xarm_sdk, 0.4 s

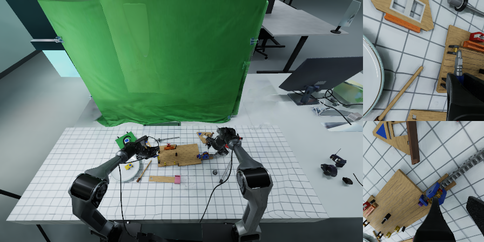R 400 -214 102, 14 16 -98, -59 -78 -21, 45. L 377 149 82, 32 -25 -91, 29 -89 35, 15. Camera -58 -43 899, 65 2 -76, 2 -100 -1
right.set_servo_cartesian([400.4, -214.3, 101.9, -168.0, -0.7, -37.5])
right.set_gripper_position(390)
left.set_servo_cartesian([376.6, 149.2, 81.8, 159.1, -12.3, 22.7])
left.set_gripper_position(132)

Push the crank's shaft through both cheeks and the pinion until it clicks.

right.set_servo_cartesian([400.1, -222.7, 92.3, -169.3, 6.0, -47.0])
right.set_gripper_position(388)
left.set_servo_cartesian([385.8, 87.7, 87.8, 152.9, -13.7, 22.4])
left.set_gripper_position(0)
